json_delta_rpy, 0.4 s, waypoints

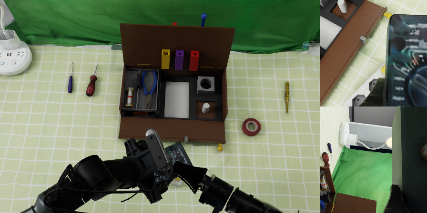R 217 -19 238, 47 88 -2, -10 8 99, 40. L 218 23 241, 33 -52 -79, -87 -49 -4, 72. Camera 11 9 1027, 42 3 -91, 7 -100 0

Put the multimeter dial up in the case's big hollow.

{"right": {"position": {"x": -15.4, "y": -23.1, "z": 0.4}, "rotation": {"roll": -0.2, "pitch": -0.5, "yaw": 0.4}}, "left": {"position": {"x": -2.0, "y": 0.1, "z": 2.5}, "rotation": {"roll": 0.3, "pitch": -0.7, "yaw": -0.8}, "grip": 0.60}}
